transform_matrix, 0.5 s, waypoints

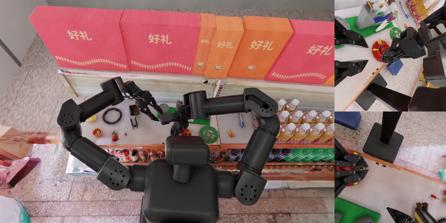R 313 38 66, -11 23 -97, 92 40 -1, 4. L 383 126 130, -27 -63 -73, -81 56 -18, 31. Camera -167 46 1088, 53 3 -85, 8 -100 1
right matrix: -0.382 0.918 -0.109 0.313 0.887 0.397 0.234 0.038 0.258 -0.007 -0.966 0.066; gripper: 0.004
left matrix: -0.522 -0.809 -0.271 0.383 -0.541 0.559 -0.628 0.126 0.660 -0.181 -0.729 0.130; gripper: 0.031

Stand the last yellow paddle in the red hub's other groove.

right matrix: -0.383 0.917 -0.107 0.313 0.887 0.398 0.233 0.037 0.256 -0.006 -0.967 0.057; gripper: 0.000
left matrix: -0.519 -0.810 -0.272 0.383 -0.542 0.558 -0.628 0.126 0.661 -0.179 -0.729 0.130; gripper: 0.033
